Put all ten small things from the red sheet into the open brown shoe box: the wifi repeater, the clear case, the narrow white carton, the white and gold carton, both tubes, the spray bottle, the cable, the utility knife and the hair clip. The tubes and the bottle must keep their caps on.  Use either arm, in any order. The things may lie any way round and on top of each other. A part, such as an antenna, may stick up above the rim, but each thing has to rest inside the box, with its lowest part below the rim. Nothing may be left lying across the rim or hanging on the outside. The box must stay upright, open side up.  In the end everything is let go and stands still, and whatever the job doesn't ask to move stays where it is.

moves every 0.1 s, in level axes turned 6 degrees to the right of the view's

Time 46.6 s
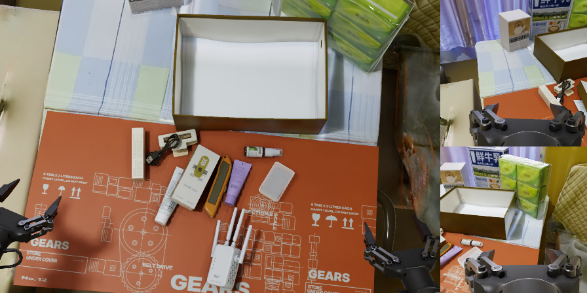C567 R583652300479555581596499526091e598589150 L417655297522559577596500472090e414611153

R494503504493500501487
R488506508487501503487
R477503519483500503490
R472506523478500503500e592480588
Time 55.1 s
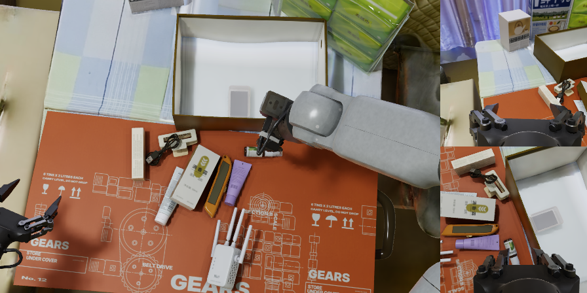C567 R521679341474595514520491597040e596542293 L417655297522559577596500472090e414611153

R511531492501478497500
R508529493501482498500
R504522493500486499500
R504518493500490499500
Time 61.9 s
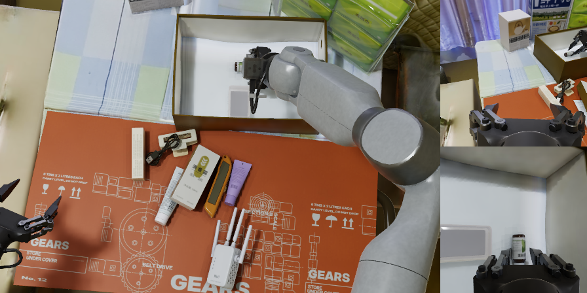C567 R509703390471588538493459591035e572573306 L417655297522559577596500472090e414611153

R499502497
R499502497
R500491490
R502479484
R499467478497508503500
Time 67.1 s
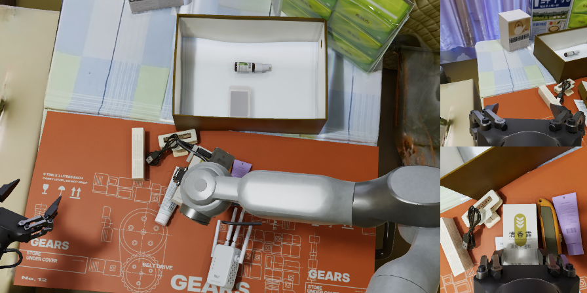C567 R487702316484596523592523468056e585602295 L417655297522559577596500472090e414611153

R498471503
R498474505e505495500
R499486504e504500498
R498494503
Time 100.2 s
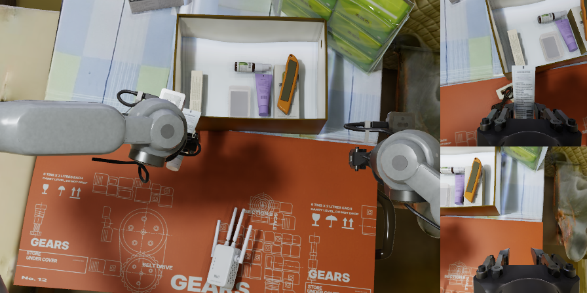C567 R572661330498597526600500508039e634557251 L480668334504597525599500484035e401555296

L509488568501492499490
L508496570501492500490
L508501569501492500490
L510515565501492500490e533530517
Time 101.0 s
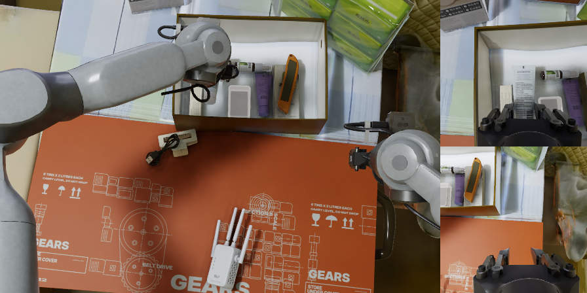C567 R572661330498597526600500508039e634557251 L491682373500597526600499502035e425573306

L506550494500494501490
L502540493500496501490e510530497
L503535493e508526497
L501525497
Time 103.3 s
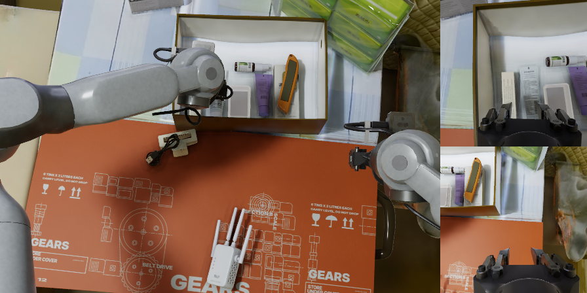C567 R572661330498597526600500508039e634557251 L488687365501596529600499497044e417576303

L483446471505522498500
L476461461505523498500
L470474454505522498500e445467467
L466497446503522498500e448477463
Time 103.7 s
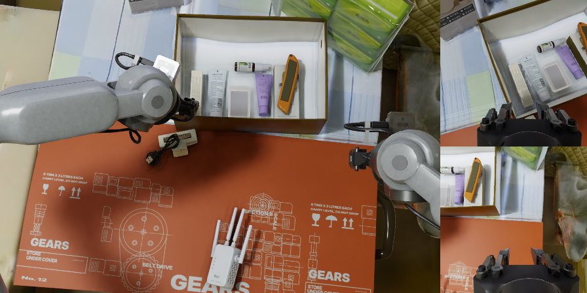C567 R572661330498597526600500508039e634557251 L478673354512593534596498471044e397564294

L467510446504522498500
L467521447503520499500
L470524449503519499500
L478523461503516498500e479496476
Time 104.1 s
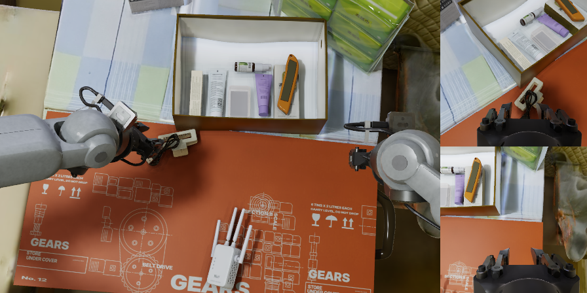C567 R572661330498597526600500508039e634557251 L464681333526590535581500441044e379563278

L483525468501513498500e488495485
L490519482502510499500
L493517489501506500500
L498509495500503500500
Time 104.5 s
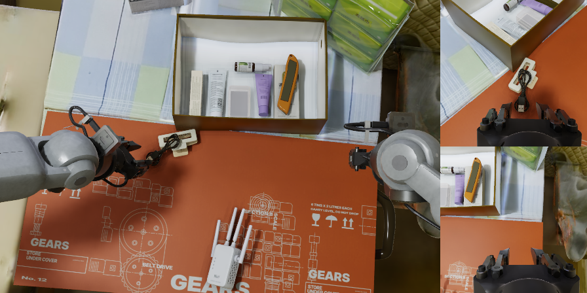C567 R572661330498597526600500508039e634557251 L460688326531589533573500431044e377562274

L499503499
hold
hold
L504513505501503499500
L507526510501506499500
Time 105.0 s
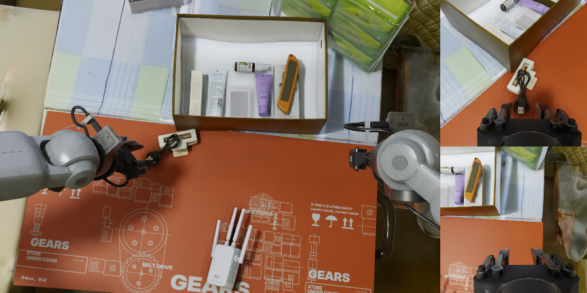C567 R572661330498597526600500508039e634557251 L461691327533589532570500429044e378564277

L507535511500504501500
L508536513
L509527510
L506519508
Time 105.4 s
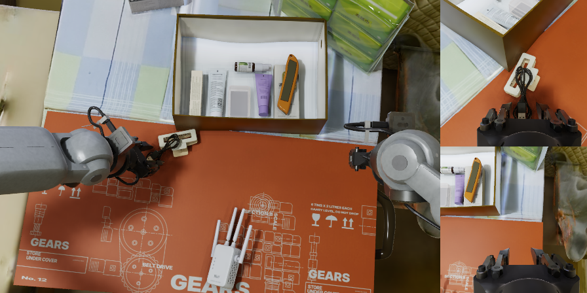C567 R572661330498597526600500508039e634557251 L464704331533589531568500427044e385570284

L503508506500499500460
L501502503500500500460
L501499502500500499468
L501499501500500499478
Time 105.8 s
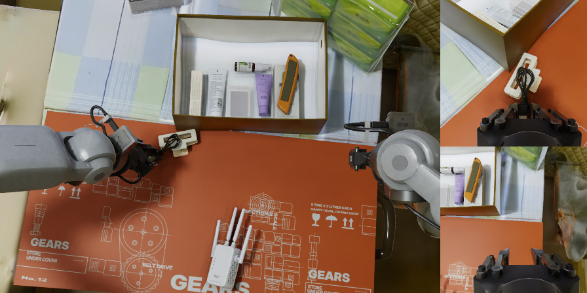C567 R572661330498597526600500508039e634557251 L465705332533589531568500427022e386571285

L500499501500500500478
L500499501500500500478
L496488497
L492477493
L492476492
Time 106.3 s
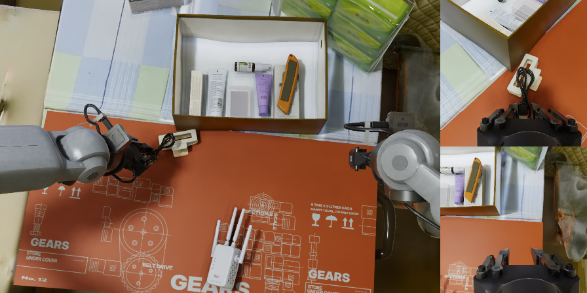C567 R572661330498597526600500508039e634557251 L462700331533589531569500427022e383569282

L495481492
L498489494
L500496497
L501499498
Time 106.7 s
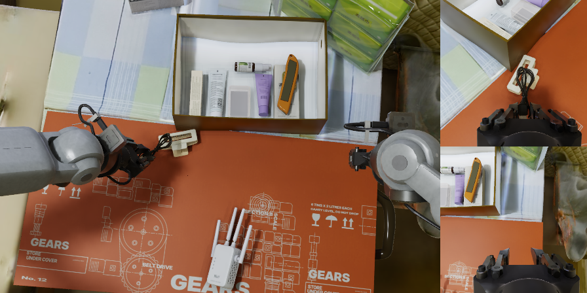C567 R572661330498597526600500508039e634557251 L462696329533589531568500427022e381566280

hold
hold
L503485497499497500490
L506471495497493499490
L522454501496490497490
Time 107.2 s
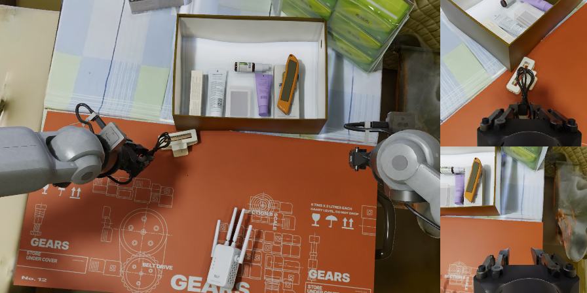C567 R572661330498597526600500508039e634557251 L463689328531590530574497433022e380563279

L533447505496488497490
L541452525496488497490
L541463540495488497490e534480533
L537473557496487498490e544481538
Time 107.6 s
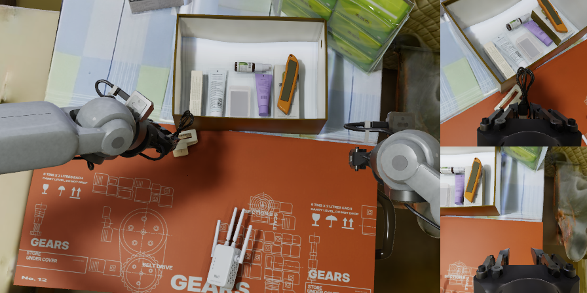C567 R572661330498597526600500508039e634557251 L478673337529592527585489448022e388557286

L533478563496486499490
L534490562495485499490
L537498562496485498490
L538517551495486498490
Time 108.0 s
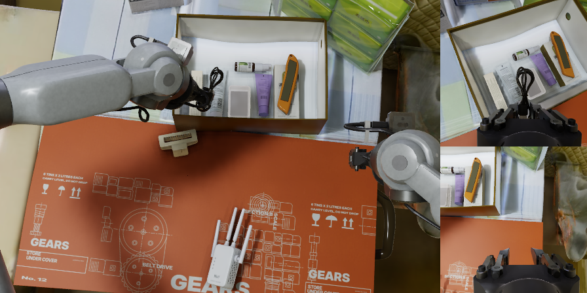C567 R572661330498597526600500508039e634557251 L491670357526593526592484465022e405556298

L538530543495486498490e558525526
L533541525495487498490e549531519
L527542516496488499490
L518540506497491499490
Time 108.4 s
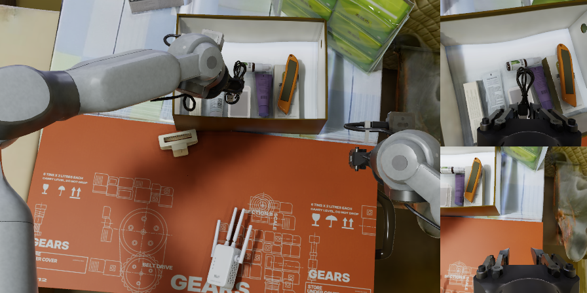C567 R572661330498597526600500508039e634557251 L506686368523594523597480484022e426569307

L516532504499495499490
L508524503
L506518503e507521499
L501511503500500500516e502515498
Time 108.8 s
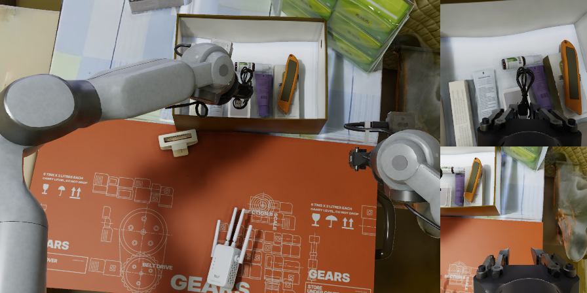C567 R572661330498597526600500508039e634557251 L509695369523594524597480487022e431577307

L502506500499499499516
L501501501500499500514
hold
L502499500
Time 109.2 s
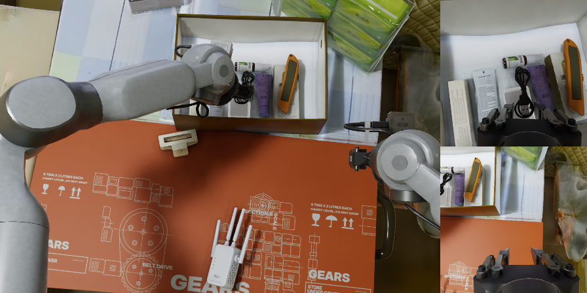C567 R572661330498597526600500508039e634557251 L509697369523595524597480487037e431578307

hold
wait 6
L496488496
L492475492
L484460485501497501500
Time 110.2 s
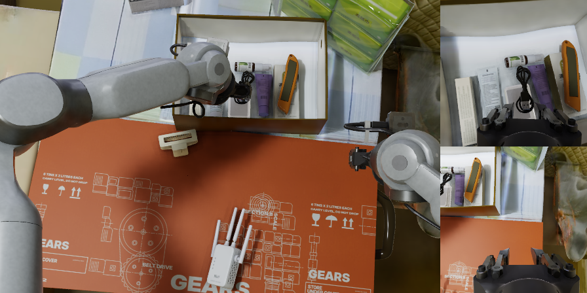C567 R572661330498597526600500508039e634557251 L507692368523595524597480488037e428576307

L479452476501493503500
L476453465501491505517
L475458460502490506517e459489485
L472482451502489506512e461509484
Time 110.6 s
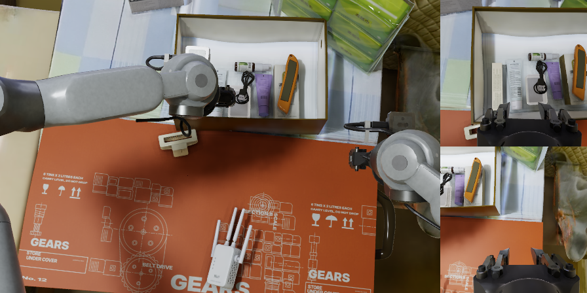C567 R572661330498597526600500508039e634557251 L493673356509595530599489505052e412566302

L474503445501488505500
L475523444500490505500
L476531452501490505500e488522493
L476534462500491506500e494524495
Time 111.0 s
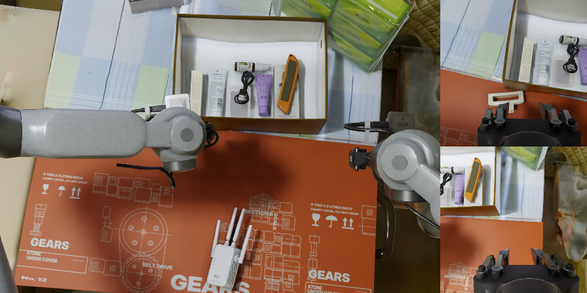C567 R572661330498597526600500508039e634557251 L484679339498594533598495520054e404571298

L482531469499493505500
L486523484500495503500
L489519489500497502500
L494510496
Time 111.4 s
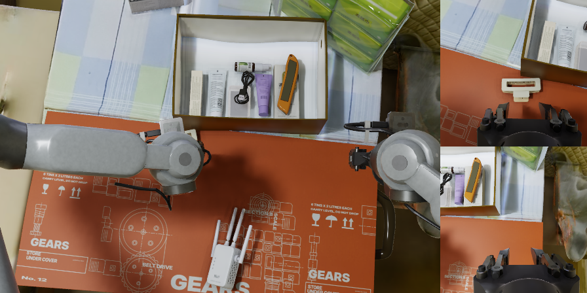C567 R572661330498597526600500508039e634557251 L478689331491594533596499528054e404577297

L497504498
hold
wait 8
L499515505
L498529509
